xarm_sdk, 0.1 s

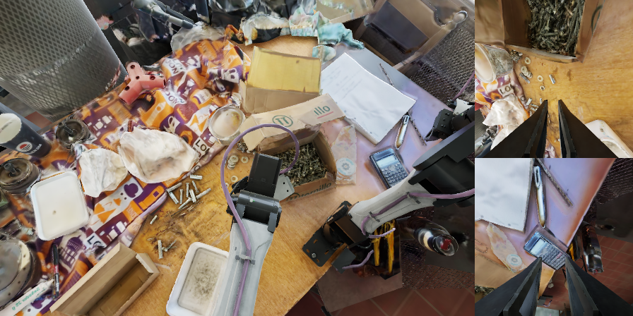R -21 -593 142, 2 -4 -100, -95 -31 0, 33. L 228 -120 132, 25 -22 -94, -91 28 -30, 15. Camera 146 3 794, 25 -24 -94, -69 -72 0
right.set_servo_cartesian([-20.7, -592.8, 141.9, -179.8, -2.5, -72.2])
right.set_gripper_position(317)
left.set_servo_cartesian([228.1, -119.9, 131.9, -162.1, -7.2, -109.6])
left.set_gripper_position(138)

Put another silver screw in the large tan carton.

right.set_servo_cartesian([-20.6, -592.5, 141.8, -179.8, -2.4, -72.2])
right.set_gripper_position(323)
left.set_servo_cartesian([254.9, -50.8, 142.5, -162.8, -9.3, -108.0])
left.set_gripper_position(127)
